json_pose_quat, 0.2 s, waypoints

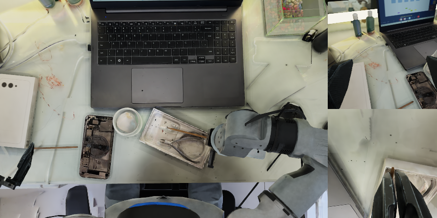R 167 -118 38, 1 6 -100, -98 20 0, 3. L 166 283 188, 89 -37 -28, -37 -93 4, 82. Camera 161 6 862, 9 -1 -100, 0 -100 1
{"right": {"position": [0.167, -0.118, 0.038], "rotation": [0.024, -0.632, 0.774, 0.017], "gripper": 0.003}, "left": {"position": [0.166, 0.283, 0.188], "rotation": [0.131, 0.787, -0.138, 0.587], "gripper": 0.082}}

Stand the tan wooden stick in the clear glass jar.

{"right": {"position": [0.165, -0.114, 0.070], "rotation": [0.012, -0.605, 0.796, 0.028], "gripper": 0.000}}
